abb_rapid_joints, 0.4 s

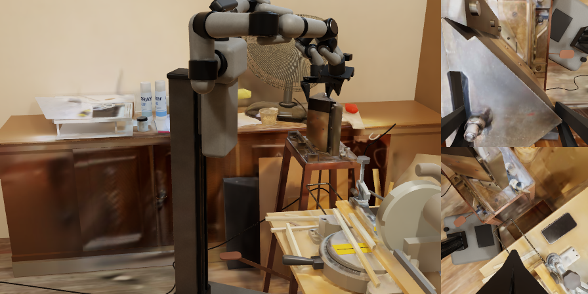R joints -95 25 -74 -100 74 55 -24, 436 100 425, 7 40 -91, 98 -18 0, 0. L joints -106 85 -110 -116 37 34 -49, 332 308 339, 9 -18 -98, -88 -47 0, 78. Torso joints 720. Base. Camera 645 -1743 879, -31 89 -34, 94 33 0
T_ROB_R: MoveAbsJ [-94.7,24.7,-74.1,-100.0,74.0,54.9,-23.6], vmax, fine, tool0;
T_ROB_R: g_MoveTo 0.0;
T_ROB_L: MoveAbsJ [-106.2,85.4,-109.7,-115.5,36.5,33.5,-48.9], vmax, fine, tool0;
T_ROB_L: g_MoveTo 77.6;
Set_torso [720.0];
Set_base [0.0,0.0,0.0];

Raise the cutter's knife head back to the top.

T_ROB_L: MoveAbsJ [-107.4,85.2,-108.4,-115.3,37.1,34.3,-50.6], vmax, fine, tool0;
T_ROB_L: g_MoveTo 65.6;
